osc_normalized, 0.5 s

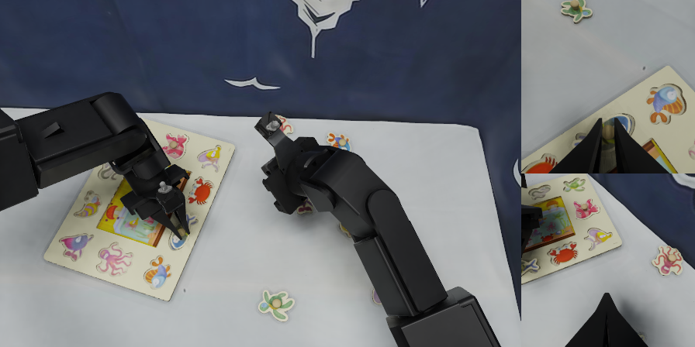R 458 -22 80, 45 54 -71, 76 -65 0, 0. L 375 115 26, -53 -44 -73, -64 77 0, 12. Camera 96 -21 747, 47 1 -88, 3 -100 0

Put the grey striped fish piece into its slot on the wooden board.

[0.000, 0.000, 0.000, 0.000, 0.000, 0.000, 1.00, 0.091, -0.033, 0.141, -0.030, -0.102, -0.063, 1.00]
